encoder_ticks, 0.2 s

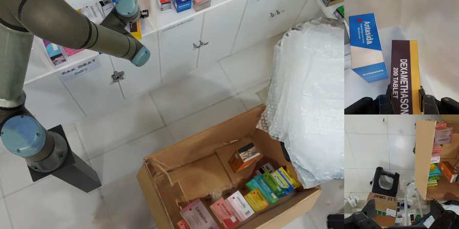R joints 45 -126 110 -96 -71 -41, 377 -394 1127, 48 -1 -88, -1 100 -1, 88. L joints 109 -53 112 -171 -68 133, 532 757 676, 21 46 -86, 94 -35 4, 39. Camera 283 -131 1853, 16 32 -93, 90 -44 0
2560,612,3295,961,1243,1580,88,3283,1449,3318,102,1271,3565,39

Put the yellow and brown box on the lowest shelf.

2560,612,3295,961,1243,1580,88,3282,1451,3319,102,1271,3564,0
